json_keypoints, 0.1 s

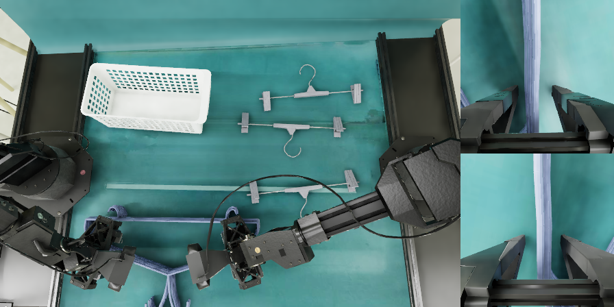R -184 1 14, -5 16 -99, 96 29 0, 32. L -185 298 14, -5 -17 -98, -95 32 0, 32. Camera -144 5 799, 26 1 -97, 0 -100 -1
{"right": {"points": [-178.2, -17.9, 132.0, -209.1, -6.2, 13.7, -159.6, 9.0, 13.6]}, "left": {"points": [-179.1, 317.9, 131.7, -210.1, 306.2, 13.5, -160.5, 289.8, 13.7]}}

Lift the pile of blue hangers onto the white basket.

{"right": {"points": [-178.4, -18.5, 129.7, -205.9, -5.8, 11.4, -162.9, 7.3, 11.4]}, "left": {"points": [-177.0, 319.2, 129.9, -204.5, 307.4, 11.5, -161.5, 293.2, 11.6]}}
